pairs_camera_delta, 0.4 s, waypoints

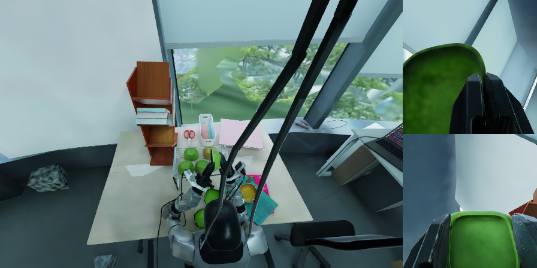R 85 100 731, -36 -88 -31, -4 -31 95, 48. L 45 121 687, 50 -87 -5, 38 27 -89, 2. Camera 1021, -1 -67 -74

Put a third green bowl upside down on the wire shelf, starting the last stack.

R: position x=+10 y=+0 z=+1 rotation rx=-0.2 ry=+0.9 rz=-0.2 grip=-44 | L: position x=-8 y=+3 z=+4 rotation rx=-0.1 ry=-0.2 rz=+0.1 grip=+27
